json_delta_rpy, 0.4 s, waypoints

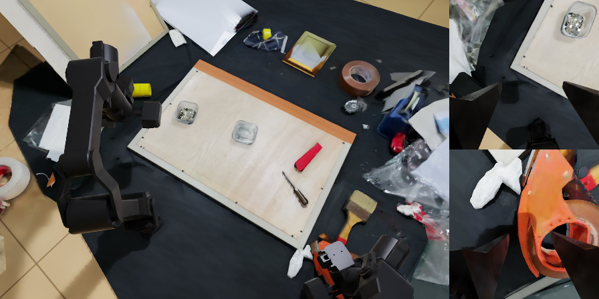R 248 -212 41, 1 6 -100, 93 -38 -1, 59. L 134 416 166, 8 10 -99, 70 -71 -2, 86. Camera 50 -28 822, 29 30 -91, 72 -70 0

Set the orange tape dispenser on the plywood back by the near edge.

{"right": {"position": {"x": 0.0, "y": 0.0, "z": -8.0}, "rotation": {"roll": 0.0, "pitch": 0.2, "yaw": 0.0}, "grip": 0.70}, "left": {"position": {"x": -0.5, "y": 0.7, "z": 0.3}, "rotation": {"roll": -0.1, "pitch": 0.6, "yaw": -0.5}}}
